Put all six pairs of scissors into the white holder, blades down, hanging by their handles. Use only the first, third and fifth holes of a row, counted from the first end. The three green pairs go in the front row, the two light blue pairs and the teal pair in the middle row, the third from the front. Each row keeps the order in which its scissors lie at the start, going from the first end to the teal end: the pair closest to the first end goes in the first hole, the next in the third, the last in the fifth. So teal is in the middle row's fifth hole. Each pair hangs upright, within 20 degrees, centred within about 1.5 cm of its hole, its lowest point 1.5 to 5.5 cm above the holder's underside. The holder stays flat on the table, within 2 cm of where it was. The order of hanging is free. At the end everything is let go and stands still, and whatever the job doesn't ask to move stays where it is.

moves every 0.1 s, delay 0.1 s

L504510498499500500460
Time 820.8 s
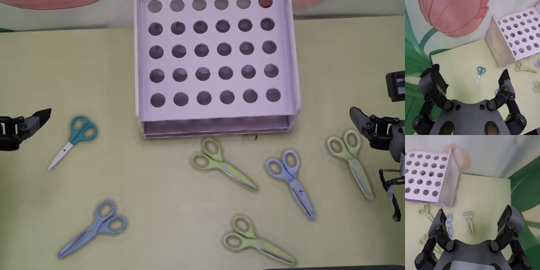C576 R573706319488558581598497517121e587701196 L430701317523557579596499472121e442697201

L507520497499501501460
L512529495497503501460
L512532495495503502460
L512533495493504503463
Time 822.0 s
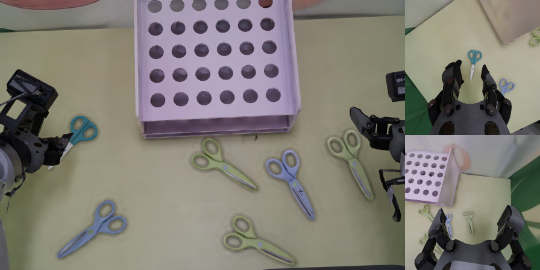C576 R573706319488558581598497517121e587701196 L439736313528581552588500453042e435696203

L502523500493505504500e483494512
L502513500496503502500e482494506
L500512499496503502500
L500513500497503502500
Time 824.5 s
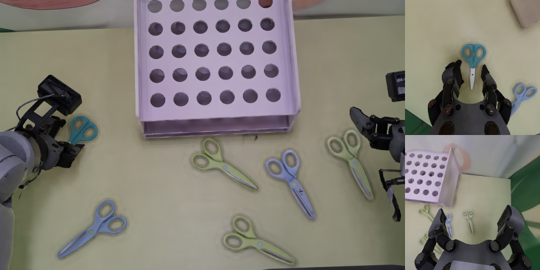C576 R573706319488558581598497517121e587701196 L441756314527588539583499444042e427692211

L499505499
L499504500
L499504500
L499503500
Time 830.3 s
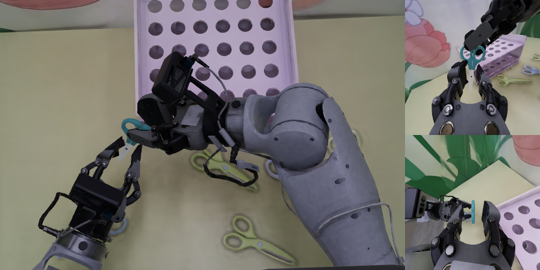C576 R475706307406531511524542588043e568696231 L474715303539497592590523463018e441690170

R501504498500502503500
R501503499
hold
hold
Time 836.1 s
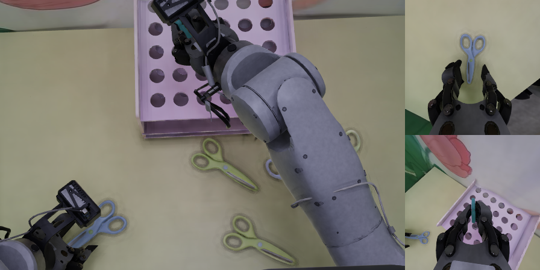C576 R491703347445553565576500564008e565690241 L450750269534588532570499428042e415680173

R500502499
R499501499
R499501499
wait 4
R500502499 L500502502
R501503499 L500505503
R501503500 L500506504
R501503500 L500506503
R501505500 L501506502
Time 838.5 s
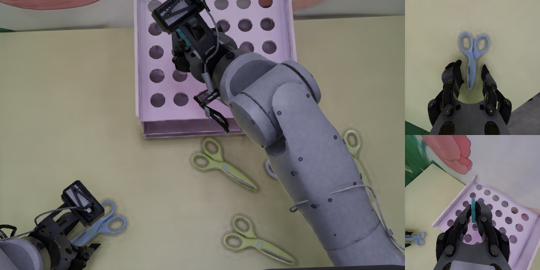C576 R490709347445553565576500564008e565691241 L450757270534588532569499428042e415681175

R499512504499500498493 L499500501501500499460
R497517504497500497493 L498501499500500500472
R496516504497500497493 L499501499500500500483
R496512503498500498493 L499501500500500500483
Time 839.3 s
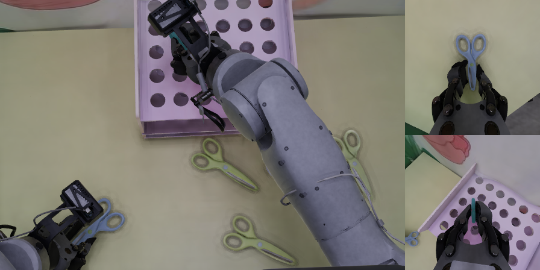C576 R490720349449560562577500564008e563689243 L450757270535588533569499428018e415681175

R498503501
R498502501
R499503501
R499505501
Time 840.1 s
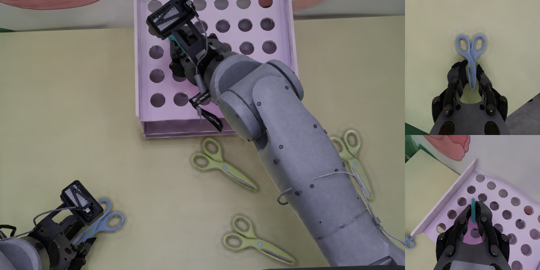C576 R489724350449560561577499564008e562688243 L450757270535588533569499428018e415681175

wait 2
R500499500499500499535 L500494501
R500499500499500500535 L501488501
R501489497500500500527 L506477508502500499490
R502480494500500500508 L510469514503499498490
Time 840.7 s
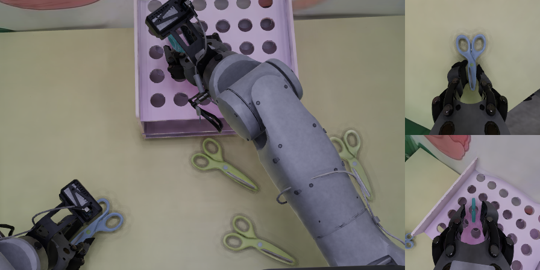C576 R489722349450562560577499564041e563688243 L450753271535588532569499428018e415681175

R503478489500499502500 L513467520506499497490
R505483484499499503500 L516468523509499496490
R506491487 L513478517507499496490
R505492485496498504500 L514479518509498494490
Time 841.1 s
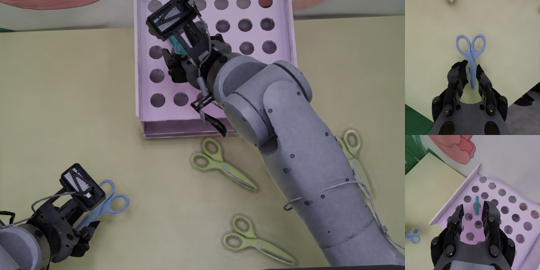C576 R490715344447560560576502565042e565691240 L455742278538584540570502429018e415681175

R505492479494496507500 L516476523513497492490
R505494486497497505500 L513482516510498494490
R505498483495495507500 L512484515510498494490
R504497475491492512500 L515480521515497492490
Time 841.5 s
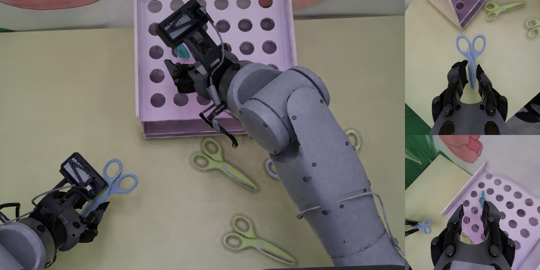C576 R490712337439559553571512569042e567693237 L459736285542574552573507432018e418683174

R506498474489492513500 L517479522517496490490
R506500473489493513500 L517482520517496490490
R504501473490492513500 L516486517516496490490
R503503472490492513500 L515488516516496490490
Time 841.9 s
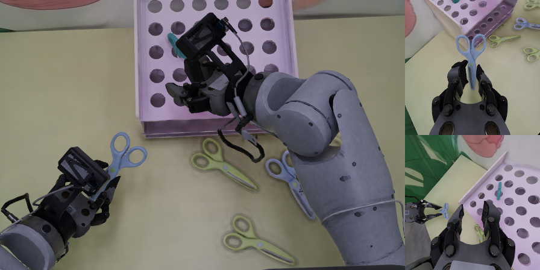C576 R490710324420550533555538575042e570695233 L465727295547550572578514439018e424685172

R502504473490492513500 L513490515515497490490
R500505473489492513500 L513491513515497491490
R497507474491494511500 L511491512513497493490
R494507475493495509500 L511493510509498494490
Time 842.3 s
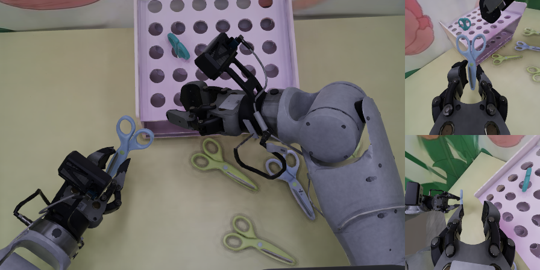C576 R489711314409538517537557573042e570697229 L470723300548528583582517446018e428687172

R487506480495496506500 L509494510506499495490
R482503488496497503500 L508495509505500497490
R486500494498498502500 L505495506503500498490
R488498500 L503496503
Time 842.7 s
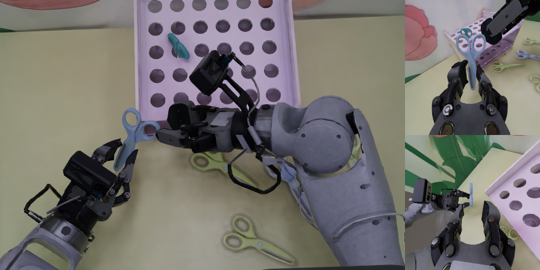C576 R484713308406533511531563571042e569698227 L472722303549520585584518448018e431688173

R488497504 L502497501
R488497504e498497507 L502497501
R491498504e499497507 L502497501
R494499503 L502498501
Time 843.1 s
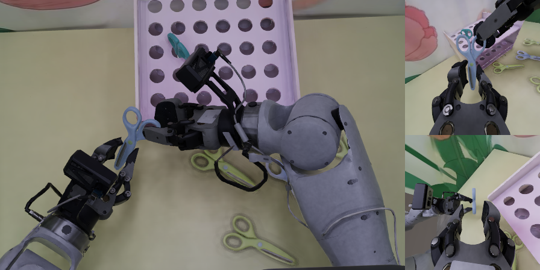C576 R479712309406532511530563571042e567697229 L472722303549520585584517448018e431688174

R495499504 L501498500
R494498503
R495498503
R494498503
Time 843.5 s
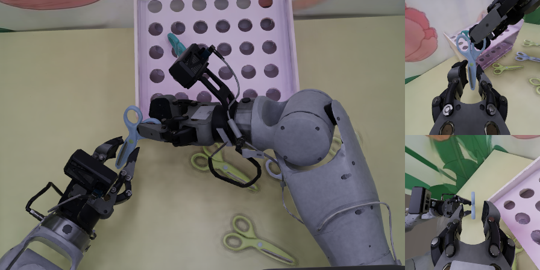C576 R477711310406532511530563571042e566696230 L472721304549519585584517448018e431689174

R495498503
R497498502
hold
hold
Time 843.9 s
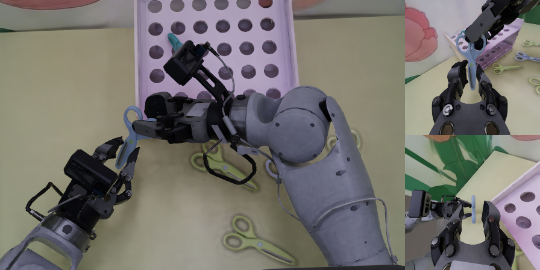C576 R476711311406532511530563571042e565696231 L472721304549520585584517448018e431689174

hold
hold
R499500500500500500460
R498500500500500500460
R498500500500500500472
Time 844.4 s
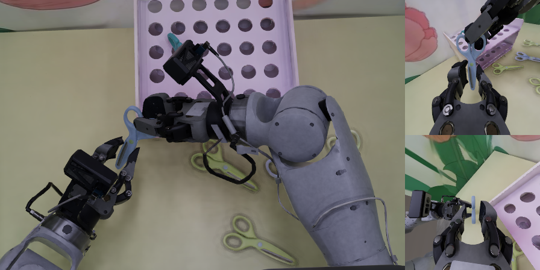C576 R476711311406533511530563571008e565695231 L472721303549520585584517448018e431689174

R499500500500500500492
R499500500500500500494
R499500499500500500494
R499500499500500500494 L500500500500500500526
L500500500500500500526
L500500500500500500520
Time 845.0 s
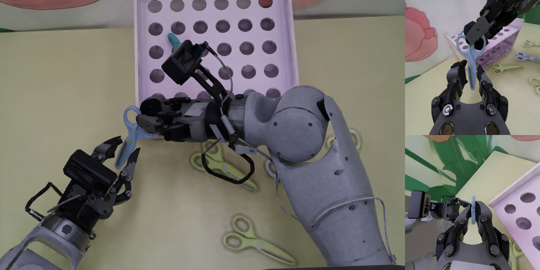C576 R476711311406533511531563571008e565695232 L472721304549519585584517448029e431689174

L501500500500500500505
hold
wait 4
L494498491
L488496481
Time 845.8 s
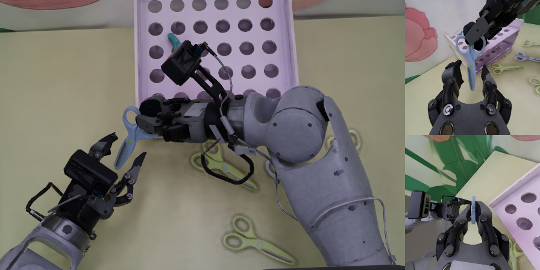C576 R475711311406533511531563571008e565695231 L472720302549519585584517448042e430687172

R504496504501502498494 L477493480498499501500
R508493508502503497494 L470489484497499501500
R507493507503503498494 L475489491
R511492511504506495494 L476489503495497501500
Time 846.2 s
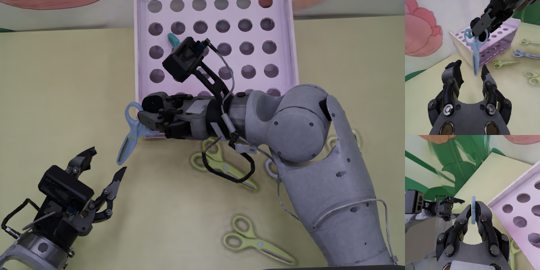C576 R477709313407535514534561572008e565696231 L464717296548521585584516449042e427683167

R515489516506509492494 L474487512492496501500
R514488514506508493494 L475483514495497501500
R514489514506508493494 L476483516493496502500
R517490516506509492494 L474483519489495502500
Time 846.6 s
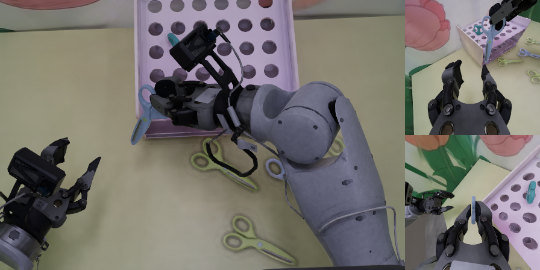C576 R483705320415543530550550570008e567696231 L453713300542533584587510452042e424683169

R515490514506508493494 L478481519492496501500
R515491516506508492494 L478481520492496501500
R518491519507509491494 L476483521488494502500
R515491516506508493494 L479481520492495502500
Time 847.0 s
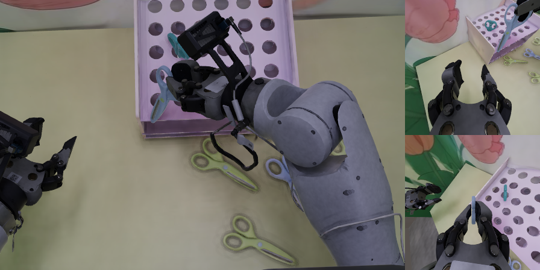C576 R490702327425549544564537567008e568696231 L444708308536548580591503458042e420685178

R517491518506509492494 L483483517494497501500
R521491522508511490494 L482487516491496501500
R522490524510512489494 L484487515493496501500
R520493521509512489494 L488488512497498501500
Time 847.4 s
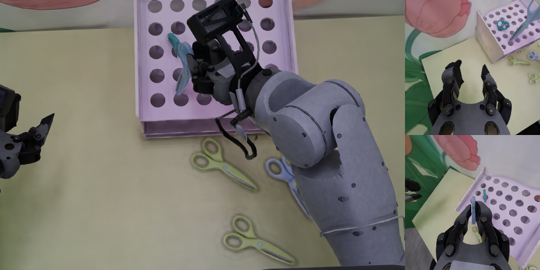C576 R498699336441553561579521558008e569695232 L438702313531557576593499462042e415685188

R518495519508512489494 L493495506
R516496517508512489494 L497497503
R508497510505507493494
R505499508503503496494
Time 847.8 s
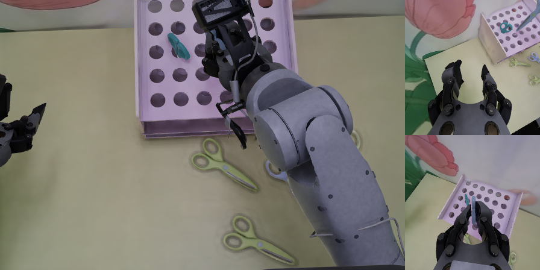C576 R505698342459553574589504546008e569695234 L436701315531558575593499463042e414685191

R509499510503503497494
R509500509502503497494
R507501508
R506501507
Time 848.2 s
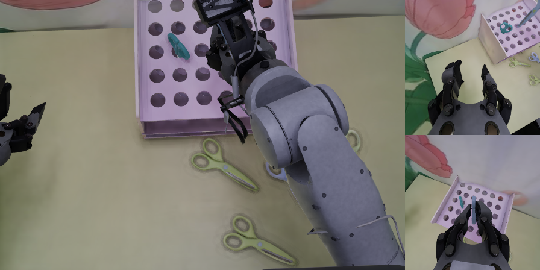C576 R507698345463552577590500543008e570694235 L436701315530558575593499463042e414685191

R506500506
R506500506
R505501506
R506503506
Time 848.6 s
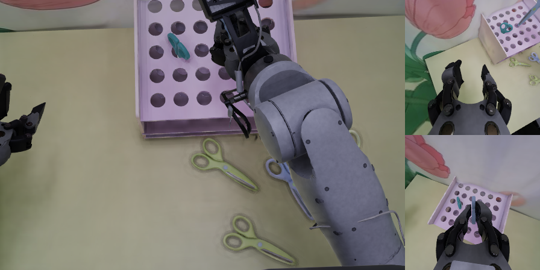C576 R509698347463552577590500543008e570694236 L436701315530558575593499463042e413685191

R505503505
R504501503
R502500501
hold
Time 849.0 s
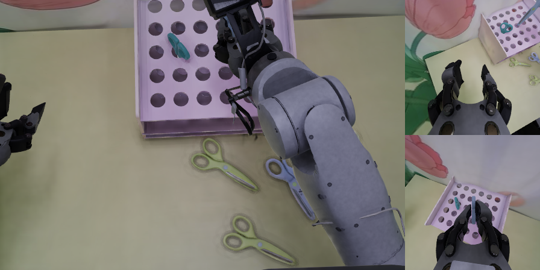C576 R510699348463552577590500543008e571694236 L436701315530558575593499463042e413685192

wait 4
R501501501
R502504501
R502507501
R501509500
R500510499
R499510499
